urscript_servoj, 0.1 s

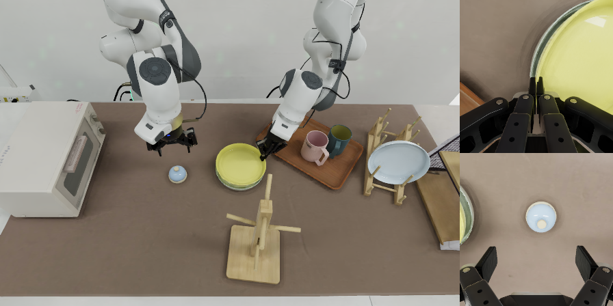R joints 27 5 -6 -110 1 111 14, 518 -205 163, -8 -1 -100, 14 -99 0, 87. L joints -25 3 -14 -137 -25 155 -32, 462 100 54, 12 -31 -94, 32 -89 33, 4. Camera 1049 -55 881, -59 3 -81, 2 100 2
servoj([0.4790, 0.0958, -0.1096, -1.9228, 0.0095, 1.9429, 0.2487]) # right
rq_move(1) # right
servoj([-0.4430, 0.0545, -0.2391, -2.3877, -0.4300, 2.7117, -0.5620]) # left
rq_move(244) # left

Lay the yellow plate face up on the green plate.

servoj([-0.4422, 0.0852, -0.2425, -2.3816, -0.4505, 2.7314, -0.5279]) # left
rq_move(255) # left
